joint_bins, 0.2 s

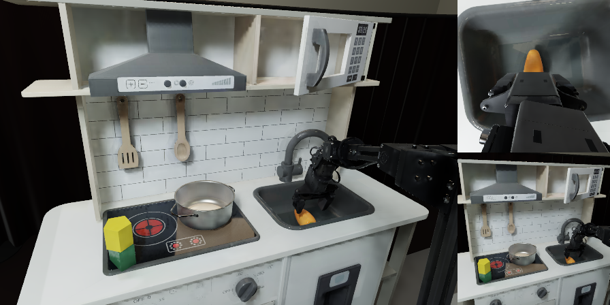R joints -21 6 13 3 52 -13, 336 -125 4, 31 -7 -95, -17 -98 2, 55. Camera -104 287 356, 84 -39 -37, -41 -91 3

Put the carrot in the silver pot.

128 137 132 130 116 128 254
